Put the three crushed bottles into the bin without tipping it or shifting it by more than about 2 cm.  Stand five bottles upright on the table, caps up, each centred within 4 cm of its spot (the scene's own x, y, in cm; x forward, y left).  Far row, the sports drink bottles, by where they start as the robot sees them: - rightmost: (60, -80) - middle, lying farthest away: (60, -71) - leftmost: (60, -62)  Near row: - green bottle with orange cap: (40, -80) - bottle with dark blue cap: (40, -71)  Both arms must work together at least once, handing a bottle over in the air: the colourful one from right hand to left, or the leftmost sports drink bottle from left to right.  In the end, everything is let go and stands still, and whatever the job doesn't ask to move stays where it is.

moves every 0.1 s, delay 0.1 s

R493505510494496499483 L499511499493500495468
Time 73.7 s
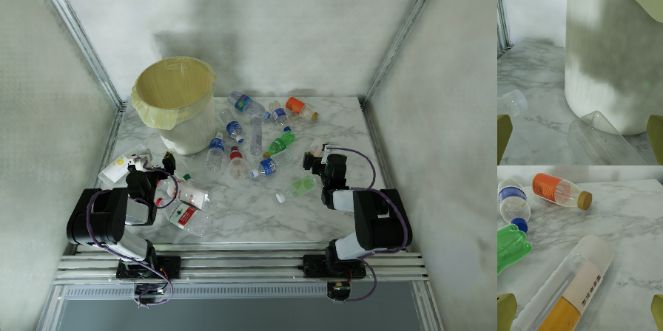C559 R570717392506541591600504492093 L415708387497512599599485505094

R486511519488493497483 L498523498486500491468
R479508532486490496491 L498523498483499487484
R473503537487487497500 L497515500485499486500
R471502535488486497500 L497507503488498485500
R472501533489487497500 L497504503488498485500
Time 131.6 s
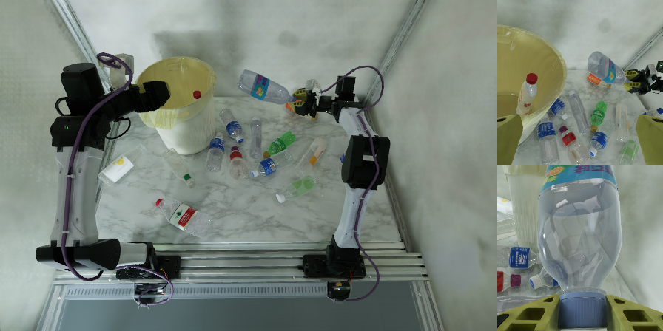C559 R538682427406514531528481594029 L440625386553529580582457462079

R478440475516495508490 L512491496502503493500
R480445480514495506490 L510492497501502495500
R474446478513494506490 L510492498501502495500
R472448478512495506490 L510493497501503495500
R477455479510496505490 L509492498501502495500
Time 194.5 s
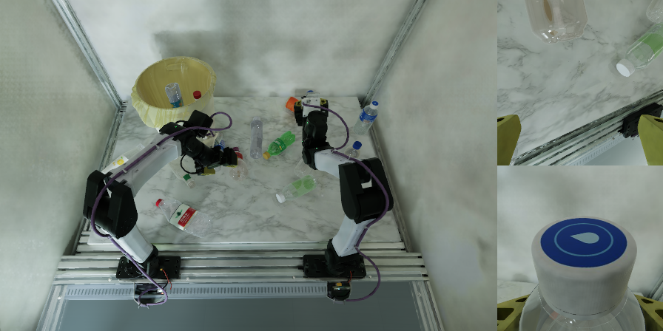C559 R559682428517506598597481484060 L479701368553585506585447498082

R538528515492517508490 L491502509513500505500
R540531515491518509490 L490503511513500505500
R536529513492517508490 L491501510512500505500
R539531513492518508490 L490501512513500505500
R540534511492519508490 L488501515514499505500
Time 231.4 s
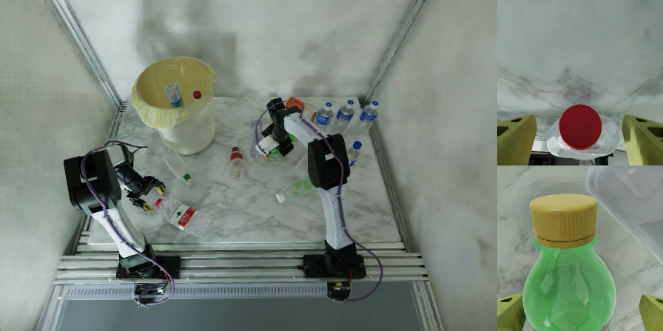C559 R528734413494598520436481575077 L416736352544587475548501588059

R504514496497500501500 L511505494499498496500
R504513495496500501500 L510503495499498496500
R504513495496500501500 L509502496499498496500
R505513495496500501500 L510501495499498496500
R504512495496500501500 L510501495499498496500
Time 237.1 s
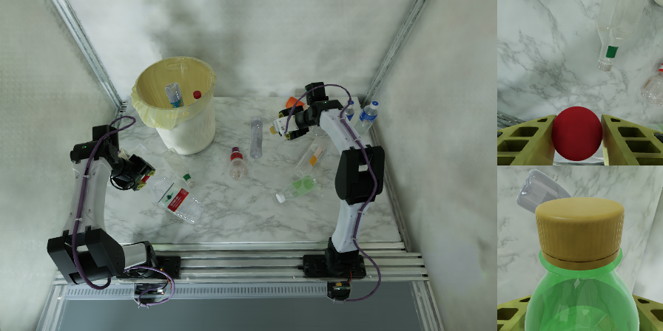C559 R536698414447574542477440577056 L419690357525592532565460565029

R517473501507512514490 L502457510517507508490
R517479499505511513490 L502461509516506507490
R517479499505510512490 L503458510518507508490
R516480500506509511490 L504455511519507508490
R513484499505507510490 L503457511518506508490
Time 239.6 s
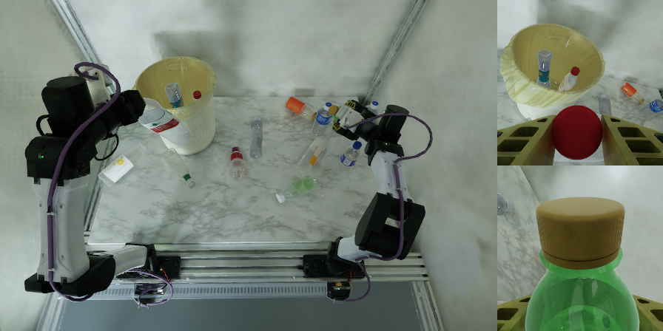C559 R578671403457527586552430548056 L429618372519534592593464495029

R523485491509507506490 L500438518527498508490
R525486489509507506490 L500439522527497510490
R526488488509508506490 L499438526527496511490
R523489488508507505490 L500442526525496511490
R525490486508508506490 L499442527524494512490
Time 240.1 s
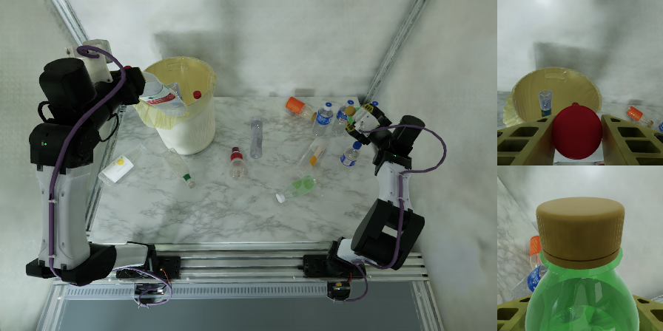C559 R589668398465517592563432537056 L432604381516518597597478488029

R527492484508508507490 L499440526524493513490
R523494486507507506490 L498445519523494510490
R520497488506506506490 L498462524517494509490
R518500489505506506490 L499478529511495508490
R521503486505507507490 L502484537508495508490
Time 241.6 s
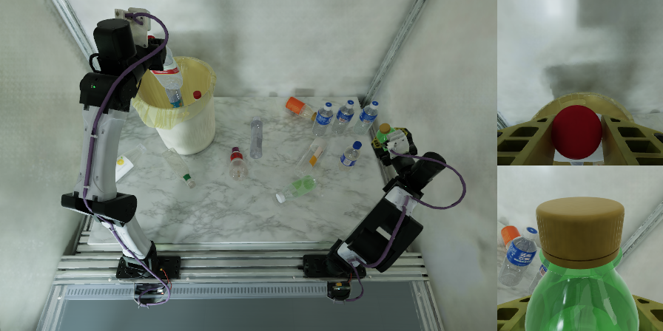C559 R611677384484505599586452516056 L437614414507526596600504492029

R514526496498504507490 L498517520497499501490
R516532495497505509490 L497523524495499501490
R513527496498505508490 L497518521497499500490
R511526497498505508490 L495521521496499500490
R511526497498505507490 L494521520495499500490
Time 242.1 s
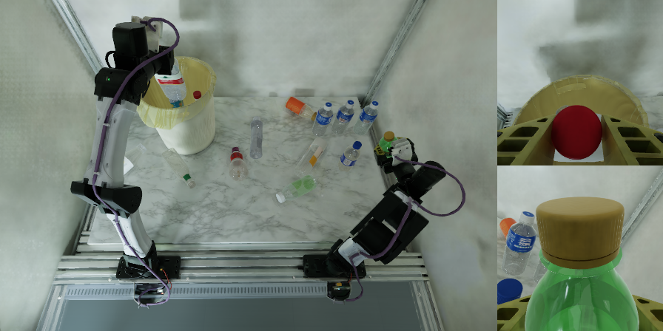C559 R615684382488507599591461514056 L438625420506537593599505491029

R513532496497505509490 L494526522494499500490
R511527497497505507490 L495520519496500499490
R509527497498504507490 L495524518495500499490
R509526497498504507490 L494525517495500499490
R510532496497505509490 L495531520493500499490
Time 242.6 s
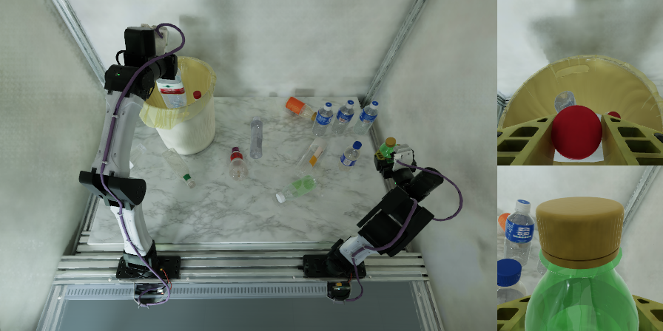C559 R619694381491509599595472511056 L437638425504549587599507492029

R508527497497505508490 L497526518495500498490
R506525498498505508490 L497531518494501498490
R507525500498505508490 L496530516494501498490
R509530500498506510490 L495536517492500498490
R508524499498506508490 L496533516493500498490
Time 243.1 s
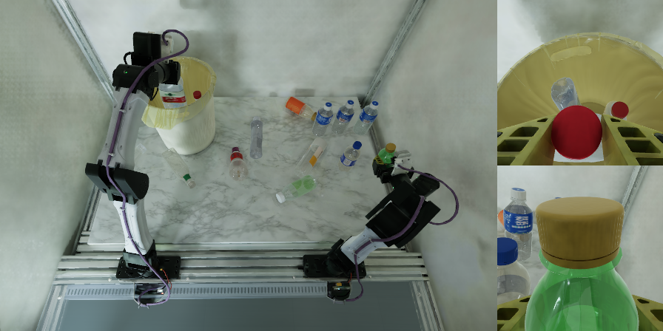C559 R620703380492512599598485510056 L436651430503559581599507491029

R507519504499505508490 L496538516492500497490
R507515510501505508490 L495537515492500497490
R508517514501505510490 L494540515492500497490
R507516520502504509490 L494549516490499497490
R504508525504503505490 L495551515490499497490
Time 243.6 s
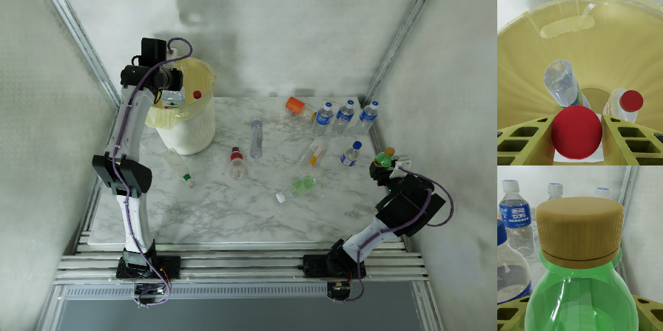C559 R621709382492513599600498509056 L435663433502568574599507491029

R504504526505503502490 L495547514492499497490
R505502520505503501490 L496536511494499496490
R506508513503504499490 L496526511498499496490
R506513509502504499490 L496520512500499496490
R505517507501504498490 L496518513501499496490
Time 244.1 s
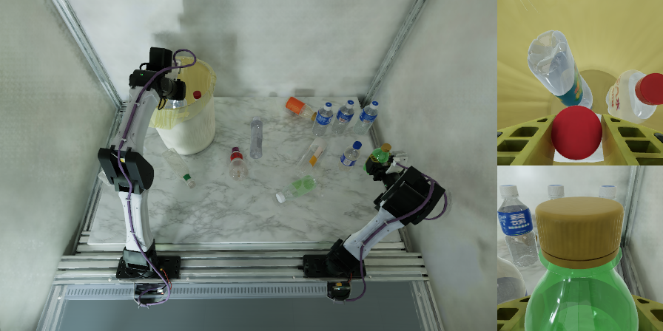C559 R620712388489509599599503511056 L435678433501576565599507490029

R505516506501504498490 L496512514503499496490
R505512506501504497490 L497510515504499496490
R505510505501504497490 L497510514504499496490
R504510505501504498490 L497509513504499496490
R504511505500504498490 L497507513504499496490
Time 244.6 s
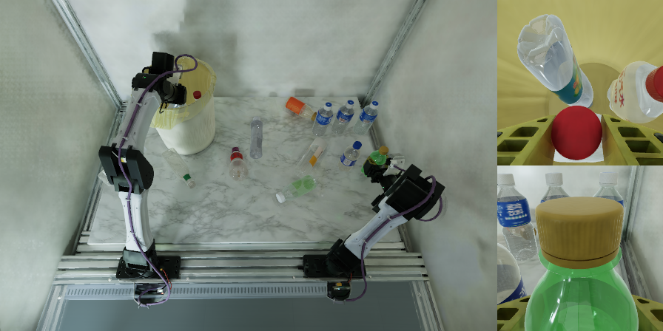C559 R620716388489510599599503511056 L435682433501578563599507490029

R504512505500504498490 L497505512504499496490
R504511505500504498490 L497504512505499496490
R504510504500504498490 L497504512504499496490
R505507504500504498490 L497502511504499496490
R505505504501504498490 L497497512505499496490
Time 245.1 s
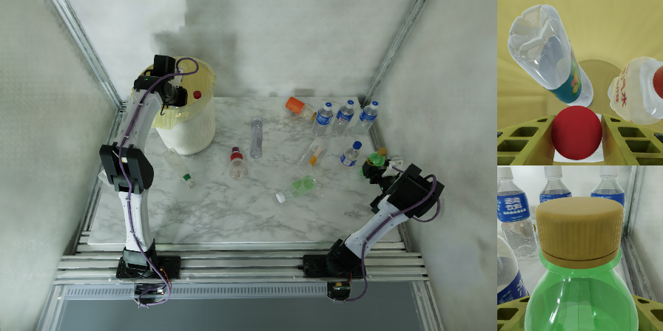C559 R620719388489510599599504511056 L435685433501579562599507490029

R504505504501504498490 L496497512505499496490
R504506504501504498490 L496497512505499496490
R504506504500504498490 L497497512505499496490
R504505503500503499490 L497497511505499496490
R503504502 L500499508504499497490
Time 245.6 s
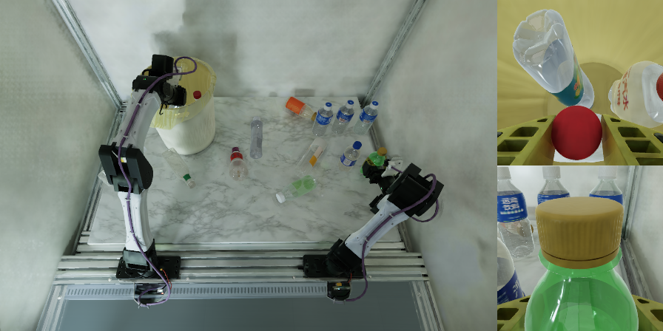C559 R620719389491509599600502509055 L433683435502577564599505490029

R502504501 L501502505502500498490
R501504500 L502503502
R500504500
R500503500
R500503499
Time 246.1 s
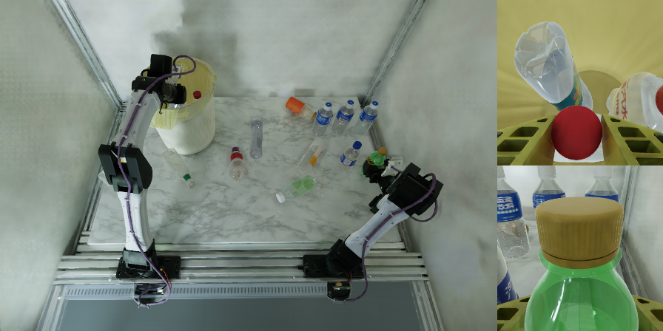C559 R621719390492509599600502508055 L434683437504575566599504491029

R500503499
R499503499
R499503499
R499503499
R499503499
R499503499
R499503499
R499503499
R499502499
R500502499
R500502499
R499502500
R499499500499500500523 L500500499500500500528
R500495499499500500523 L500500499500500500528
R499496499499500501520 L499500499500500500524
R500490500
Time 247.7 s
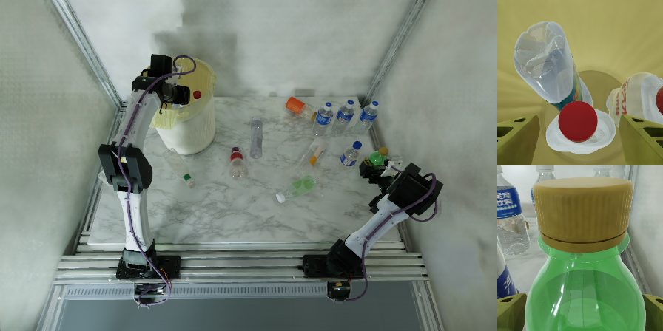C559 R621722389492512599600506508077 L434684437504575566599503491055

R500486501503500496500 L499495495499500500500
R501484501504500495500 L499489491498500500500
R501482497505500495500 L499482488
R501481493505499494500 L499474487
R501481487505499494500 L499468488
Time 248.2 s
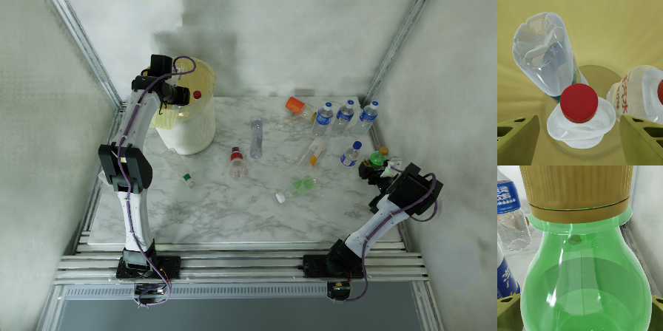C559 R620723389492514599599509507077 L434682435503577564599504491055

R502478483506499493500 L499467487501499500500
R501476477506498493500 L499468488502498500500
R499476474506496493500 L499469489503498499500
R495475474506494493500 L498468492505496499500
R492476476506493493500 L497464494508495499500
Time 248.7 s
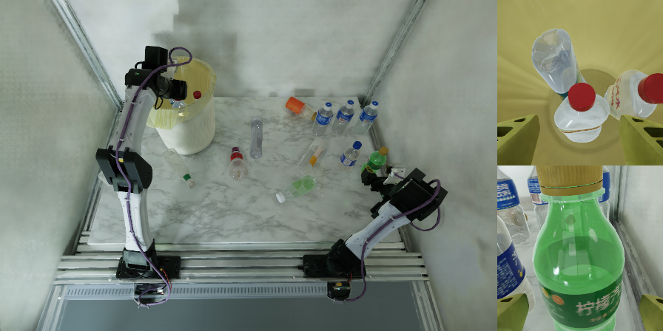C559 R622722380495514599600508504077 L433673433504575566600502492055

R487478477506492495500 L497465495509495499500
R484480479505492496500 L496466495509495499500
R484481481505492496500 L495464496511495499500
R486480486505492495500 L496463496511495500500
R488482488505493495500 L496462495511495500500
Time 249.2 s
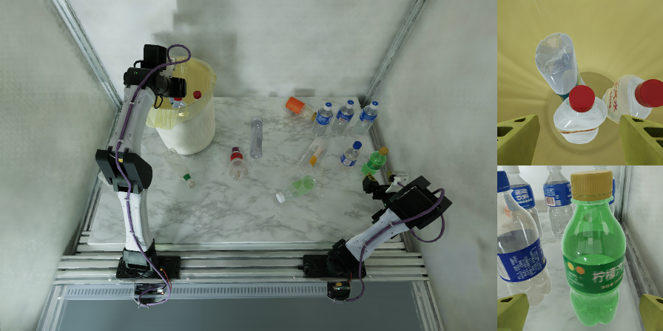C559 R619719372491512599599509508077 L433672433503574567600500495055

R489484490505494495500 L496462494511496500500
R489486490504494496500 L496463494511496500500
R490484491505495495500 L497464493511496501500
R491483492505495495500 L497465494511496501500
R491484492505495495500 L497466494510497501500
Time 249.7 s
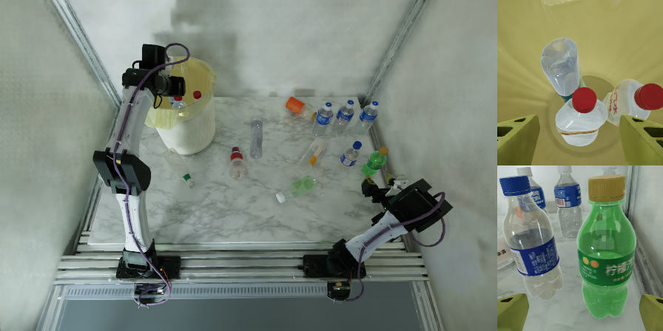C559 R617719369489512599599510510077 L432670433501572570600500498055

R492483493505495494500 L498466494510497501500
R493483494505496494500 L499467495510497501500
R494483496505496494500 L499468494509498501500
R495485497504496494500 L499468494509498501500
R496485498504496494500 L500469494509498501500
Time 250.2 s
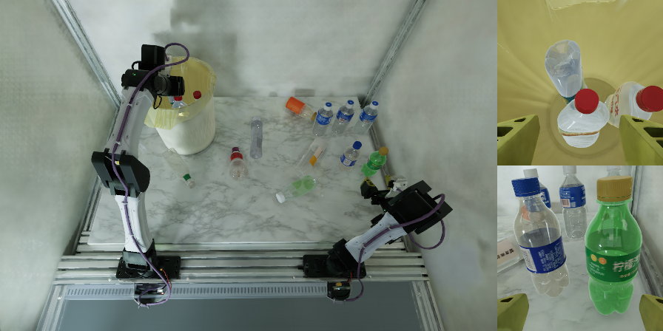C559 R615718368487511599599511511077 L432669433501571571600500499055

R496486498504497494500 L500469494509498501500
R497487498504497495500 L500471495508499500500
R497490498503497496500 L499480498506499500500
R498492498503498496500 L499493501
R498494499502499497500 L499502502
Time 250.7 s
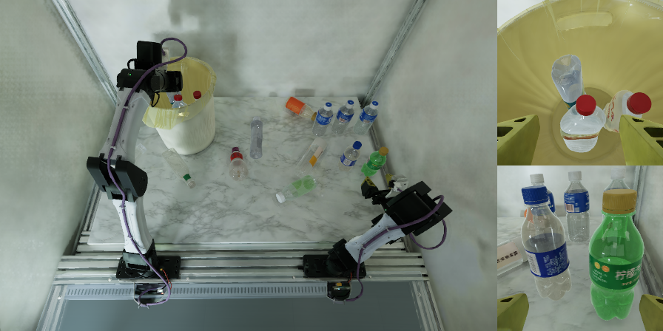C559 R615715367485509598599507514077 L432660431499564577600500501055

R499497500 L500505502
L501505502
L501505502
L501505502
L500505502
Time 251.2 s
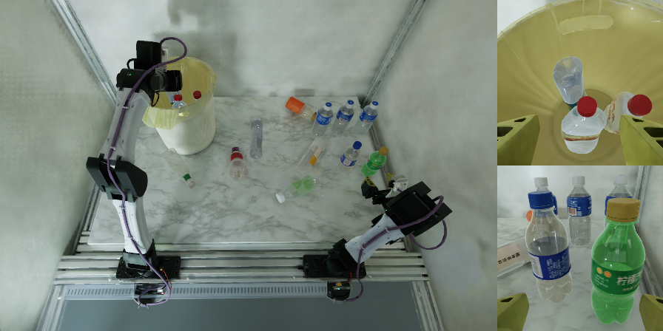C559 R615714367485508599599505515077 L431660431499564577600500501055

L501505502
L501504501
L500504501
L500504501
L501504501
L500504501
L500504501
L501504501
L501503501
L500502501
hold
